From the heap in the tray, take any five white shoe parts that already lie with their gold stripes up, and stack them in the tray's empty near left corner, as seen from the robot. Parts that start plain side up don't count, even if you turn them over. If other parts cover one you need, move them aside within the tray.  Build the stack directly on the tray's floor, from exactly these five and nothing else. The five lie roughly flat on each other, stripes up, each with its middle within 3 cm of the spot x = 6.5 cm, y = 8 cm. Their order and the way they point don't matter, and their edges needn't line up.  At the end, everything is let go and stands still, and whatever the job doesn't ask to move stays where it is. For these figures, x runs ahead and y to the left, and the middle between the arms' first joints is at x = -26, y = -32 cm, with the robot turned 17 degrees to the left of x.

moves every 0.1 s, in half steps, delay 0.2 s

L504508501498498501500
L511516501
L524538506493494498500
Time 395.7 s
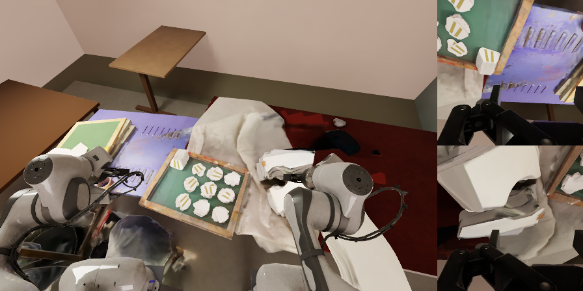C551 R575674346501587550400497506089e552633196 L392673354502587549400501503089e403632203

L536556509491488496500
L547572514489484497500
L553582521486484495500
L554584523486484495500
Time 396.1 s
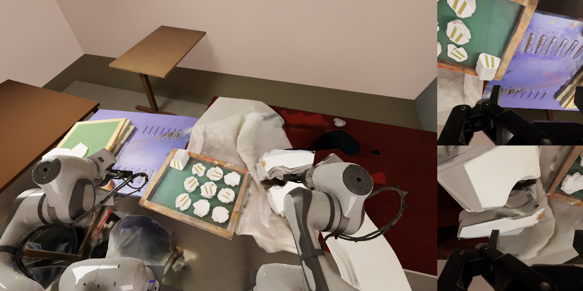C551 R575674346501587550400497506089e552633196 L395678353501589546400501501089e404631204

L554584525486484495500
L557584526486482493500
L561584525486482493500
L563586524486482493495
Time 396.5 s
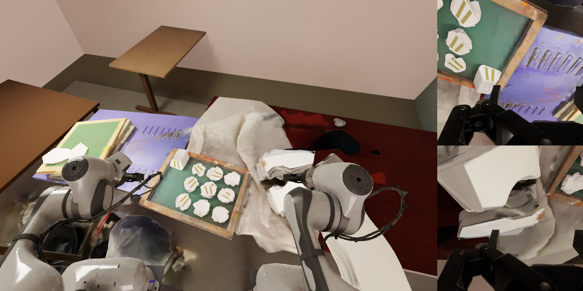C551 R575674346501587550400497506089e552633196 L401690354499592539400501494089e406626209

L563586524486484493495
L563586524488484493495
L565588524486484493500
L565588524486482493500
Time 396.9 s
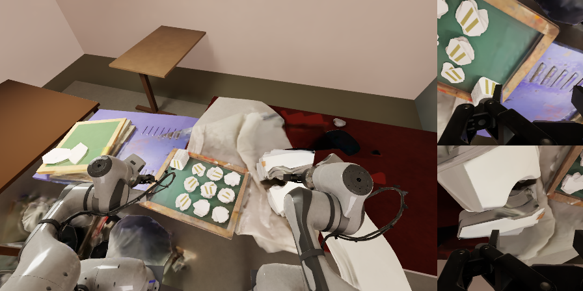C551 R575674346501587550400497506089e552633196 L408702356497595532401502486084e407619217

L565588524486482493500
L566588523486482493500
L567588525486482493500
L567586527485482492500
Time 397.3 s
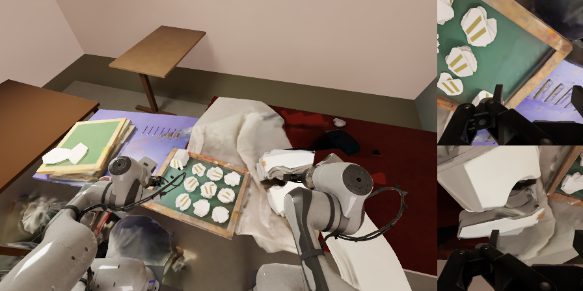C551 R575674346501587550400497506089e552633196 L416715357496597525402502478084e408613229

L568586529485482492500
L569586531485482492500
L569586531485482492500
L567588532484482494495
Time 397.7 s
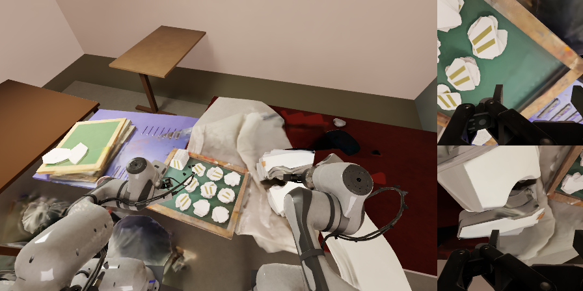C551 R575674346501587550400497506089e552633196 L423728358496598518404502471084e410607244

L565590532484482494495
L561588533486482493500
L544566534490486494500
L539560531491488496500
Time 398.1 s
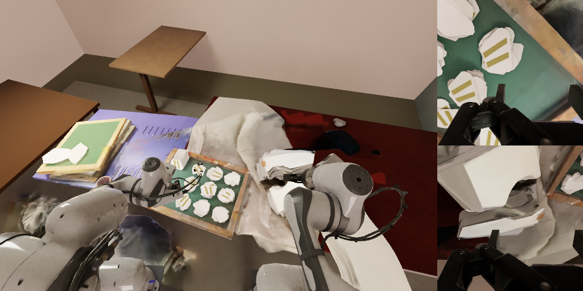C551 R575674346501587550400497506089e552633196 L432740359497599510407501463079e411605261

L535550530493490498500
L535546528495490497500
L532542527495492497500
L527536524495492497500
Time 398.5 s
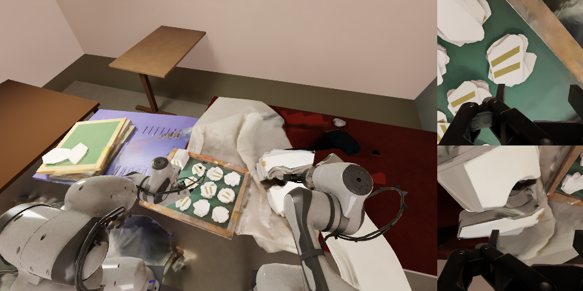C551 R575674346501587550400497506089e552633196 L437748361498600504409500458079e412605275

L523530523497494497500
L520524521499494498500
L520520521
L520520519499494498500
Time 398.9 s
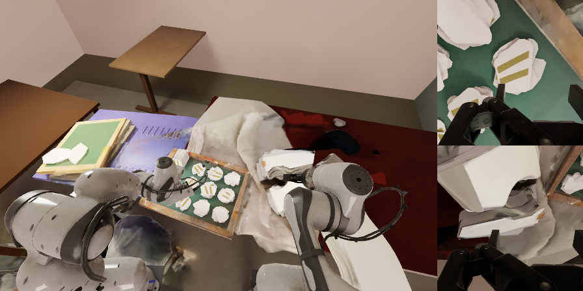C551 R575674346501587550400497506089e552633196 L440753361499600501410500456079e411607283

L520518519
L517518518
L515512517
L512508515
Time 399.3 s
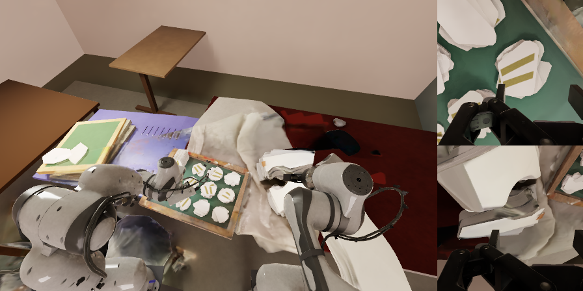C551 R575674346501587550400497506089e552633196 L441756362499600499411499454079e411608287

L511504516
L509502516
L509500516
L508502512
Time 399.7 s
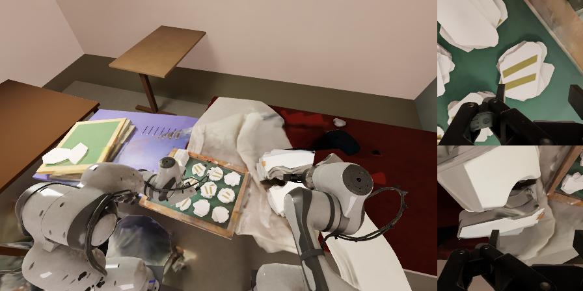C551 R575674346501587550400497506089e552633196 L442757362500600499411499454079e411608289

L504502507
L501502504
hold
hold
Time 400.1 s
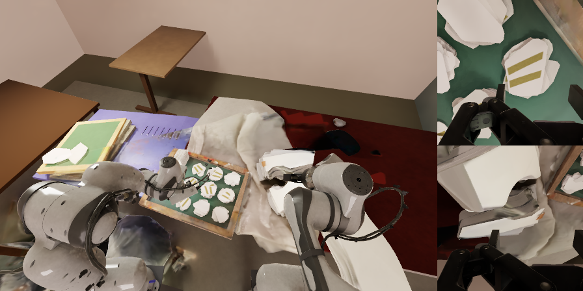C551 R575674346501587550400497506089e552633196 L443757364500600500411500453079e411609290

hold
L504504499500500500460
L506508500500500500460
L511512501500500500460
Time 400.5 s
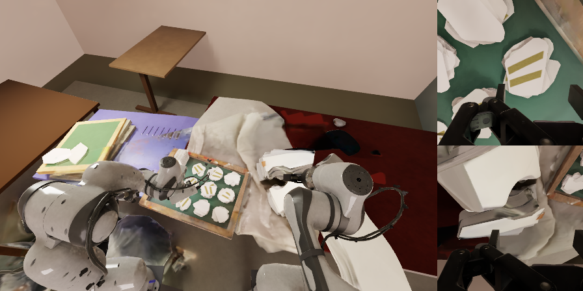C551 R575674346501587550400497506089e552633196 L443757364500600500412500453078e411609290

L511514501498500501460
L513514501498502501466
L515516502498502501475
L515516502500502500484
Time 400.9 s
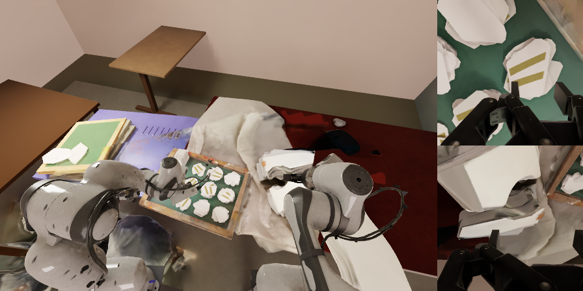C551 R575674346501587550400497506089e552633196 L443759364500600500412500453044e411609292

L515514500500500500493
L512516499
L510518499
L508518498
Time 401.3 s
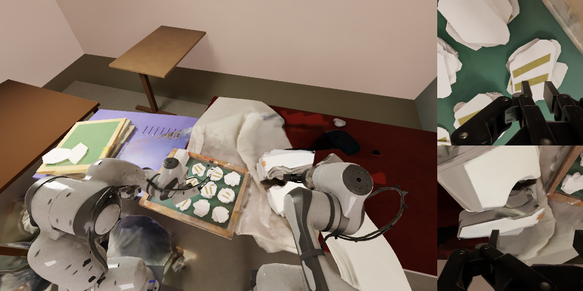C551 R575674346501587550400497506089e552633196 L445761365500600500411500454024e410610295

L506518498
L504520499
L502518501
L501520502
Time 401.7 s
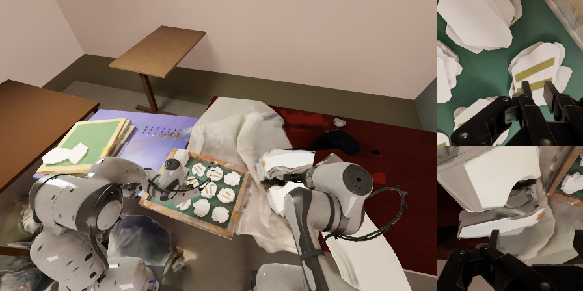C551 R575674346501587550400497506089e552633196 L446763365500600500411500454024e410611297

L501522502
L500520500
L500520500
L500520500
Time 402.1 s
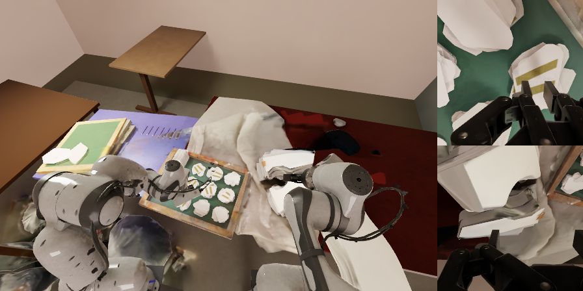C551 R575674346501587550400497506089e552633196 L446766365500600500411500454024e410613300

L499520502
L499520502
L499520502
L501520502
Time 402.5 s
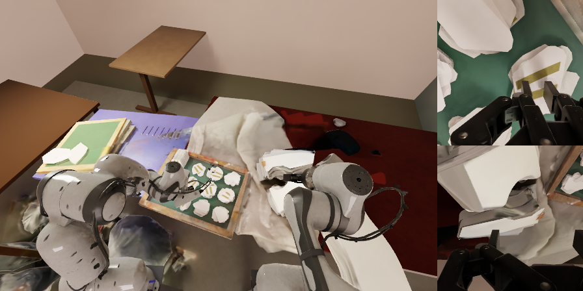C551 R575674346501587550400497506089e552633196 L446768364500600500411500454024e410614302

L501520502
L500500500
hold
L500498500
